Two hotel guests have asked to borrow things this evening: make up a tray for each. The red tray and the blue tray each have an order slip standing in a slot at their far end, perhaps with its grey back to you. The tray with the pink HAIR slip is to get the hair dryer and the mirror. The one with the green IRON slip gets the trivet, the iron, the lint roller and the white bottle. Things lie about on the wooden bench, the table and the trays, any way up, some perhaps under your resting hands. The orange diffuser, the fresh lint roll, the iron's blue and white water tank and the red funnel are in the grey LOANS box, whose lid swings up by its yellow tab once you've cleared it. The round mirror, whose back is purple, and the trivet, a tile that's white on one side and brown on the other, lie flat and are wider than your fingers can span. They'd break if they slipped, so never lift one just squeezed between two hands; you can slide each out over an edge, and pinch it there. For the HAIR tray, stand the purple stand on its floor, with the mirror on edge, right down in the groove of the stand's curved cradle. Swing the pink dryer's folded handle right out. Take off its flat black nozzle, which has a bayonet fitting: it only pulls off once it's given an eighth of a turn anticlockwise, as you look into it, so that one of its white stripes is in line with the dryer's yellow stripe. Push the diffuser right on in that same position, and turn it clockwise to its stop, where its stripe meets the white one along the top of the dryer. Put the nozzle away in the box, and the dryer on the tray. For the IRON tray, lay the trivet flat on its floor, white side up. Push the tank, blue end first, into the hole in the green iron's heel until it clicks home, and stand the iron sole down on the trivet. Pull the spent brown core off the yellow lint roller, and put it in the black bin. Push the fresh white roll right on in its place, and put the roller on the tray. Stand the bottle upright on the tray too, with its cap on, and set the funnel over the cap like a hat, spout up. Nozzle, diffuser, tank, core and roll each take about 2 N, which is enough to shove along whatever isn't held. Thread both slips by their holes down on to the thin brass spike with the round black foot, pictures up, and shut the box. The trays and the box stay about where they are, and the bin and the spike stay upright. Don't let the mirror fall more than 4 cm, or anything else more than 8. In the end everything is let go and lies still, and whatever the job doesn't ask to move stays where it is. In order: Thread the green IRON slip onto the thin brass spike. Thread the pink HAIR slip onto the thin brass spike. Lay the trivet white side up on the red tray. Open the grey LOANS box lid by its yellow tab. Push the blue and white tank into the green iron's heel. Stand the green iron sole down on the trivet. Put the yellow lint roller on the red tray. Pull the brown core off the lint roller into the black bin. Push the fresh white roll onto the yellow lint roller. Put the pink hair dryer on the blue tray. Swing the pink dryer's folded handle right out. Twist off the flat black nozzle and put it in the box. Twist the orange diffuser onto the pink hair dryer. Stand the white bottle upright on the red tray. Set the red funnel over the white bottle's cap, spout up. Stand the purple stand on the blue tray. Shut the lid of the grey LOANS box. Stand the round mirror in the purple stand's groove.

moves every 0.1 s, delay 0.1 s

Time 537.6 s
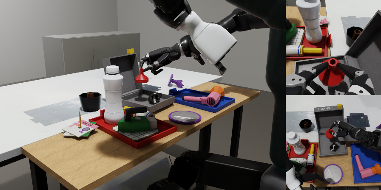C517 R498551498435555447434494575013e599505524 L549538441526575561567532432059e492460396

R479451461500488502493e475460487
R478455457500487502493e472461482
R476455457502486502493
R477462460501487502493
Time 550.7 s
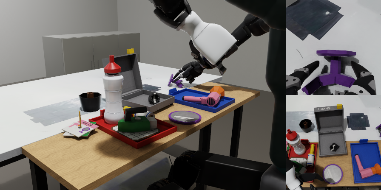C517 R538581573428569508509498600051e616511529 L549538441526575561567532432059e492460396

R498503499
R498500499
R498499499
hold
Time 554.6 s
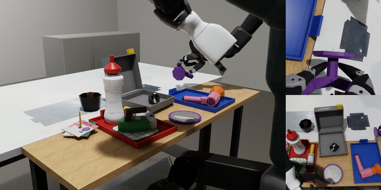C517 R543567551437578498427442537016e625496532 L549538441526575561567532432060e492460396

R503494495515488503490
R503495496515488502490
R502495495515489502490e507502501
R501495496516490503490e508503501
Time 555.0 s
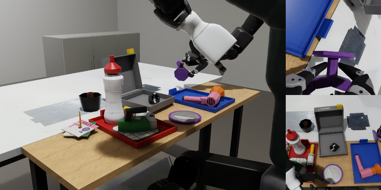C517 R544567547435576501424435510016e625496533 L549538441526575561567532432060e492460396

R503496497515490503490
R505498496515490502490
R503497496516490503490
R501496494517490503490e507502501
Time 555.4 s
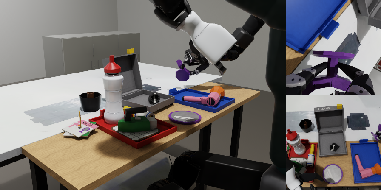C517 R545567544432573507427434483016e627497533 L549538441526575561567532432060e492460396

R501497493516490503490e508503501
R502497495515491503490
R504500497516491502490
R502498495517491502490
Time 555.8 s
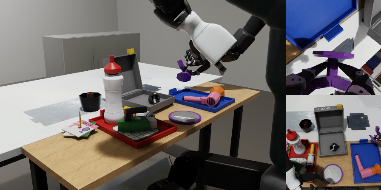C517 R546567541429569513433439457016e628498533 L549538441526575561567532432060e492460396

R501497494517491502490e509501501
R500496493517491502490e512503501
R502497497517493503490
R505501497517493502490
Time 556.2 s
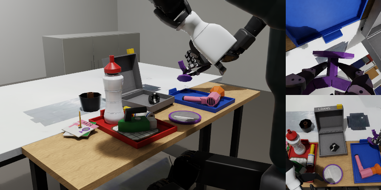C517 R546567537425563518443452434016e629498533 L549538441526575561567532432060e492460396

R502500495517492501490
R500500494517492501490e509502501
R499498494517491502490e515507501
R501500496516493502490
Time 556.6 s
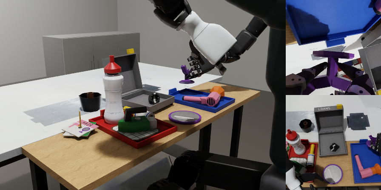C517 R547569534422558523454471416016e631498533 L549538441526575561567532432060e492460396

R506506498517494500490
R504506495516494500490
R501504496515495501490
R500501498509497501490
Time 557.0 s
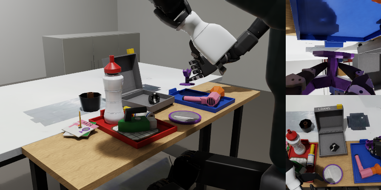C517 R548572532419552528464493407016e634501533 L549538441526575561567532432060e492460396

R500501499505498501490
R500502500506498501490e509510499
R499503499505498501490e511512499
R503507499503500500490
